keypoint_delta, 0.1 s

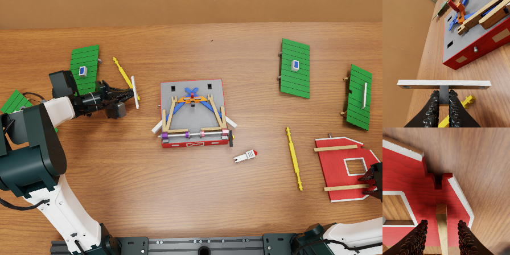R 501 762 101, -25 97 -1, 6 1 -100, 32. L -195 711 378, 84 31 44, 5 77 -64, 9. Camera 789, 0 94 35, 100 0 0

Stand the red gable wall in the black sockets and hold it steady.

R492505501497501501501500492 L500500500500492506501506494
